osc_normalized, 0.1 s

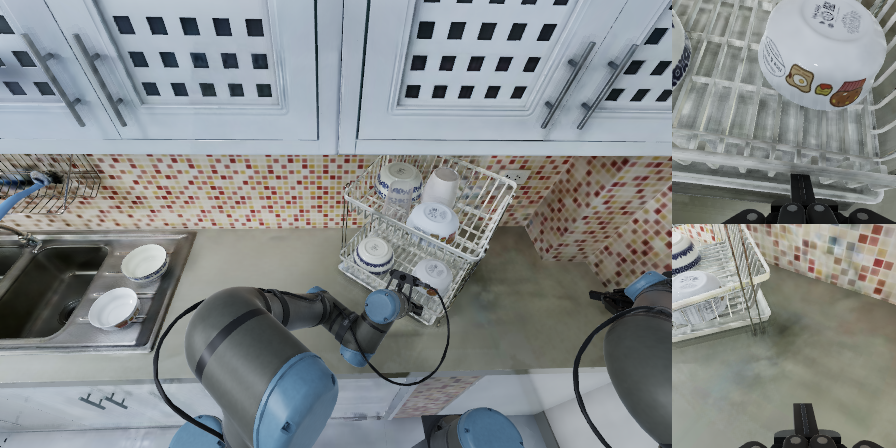R 311 -706 247, 65 40 -64, 53 -85 0, 0. L 372 -218 105, 45 -44 -78, -53 -83 17, 0. Camera -90 40 979, 68 -3 -73, -3 -100 2

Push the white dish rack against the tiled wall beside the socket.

[0.000, 0.000, 0.000, 0.000, 0.000, 0.000, 1.00, 0.012, -0.082, -0.002, 0.000, -0.010, 0.008, 1.00]
